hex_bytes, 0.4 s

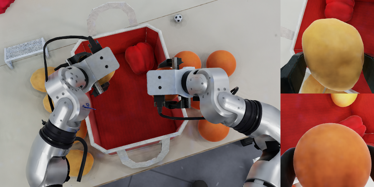R 50 771 271, -51 82 25, -4 -31 95, 74. L -97 767 304, 30 81 51, 50 32 -80, 66. Camera 927, 0 95 31, 100 0 0

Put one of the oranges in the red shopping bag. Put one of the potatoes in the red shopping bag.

76163BB9A9566C566A9736B9915A1871A75F7C8AF7
